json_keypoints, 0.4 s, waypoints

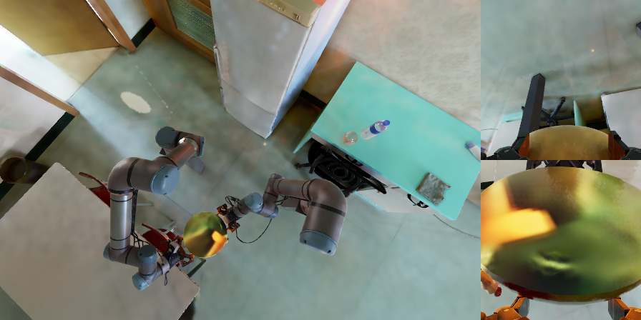R -303 5 87, -59 38 -72, 54 84 0, 87. L -465 105 96, 59 -38 -72, 54 84 -1, 88. Camera -171 -55 1366, 18 8 -98, 39 -92 0
{"right": {"points": [-232.4, -40.5, 173.4, -332.1, -40.5, 87.7, -273.7, 49.8, 87.2]}, "left": {"points": [-535.1, 150.2, 181.5, -435.7, 150.0, 95.3, -493.6, 59.3, 95.9]}}

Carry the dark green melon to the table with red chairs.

{"right": {"points": [-267.8, -33.5, 176.8, -368.3, -31.2, 92.1, -307.9, 57.9, 91.2]}, "left": {"points": [-562.0, 162.5, 180.6, -461.9, 159.8, 95.4, -522.0, 70.5, 95.6]}}
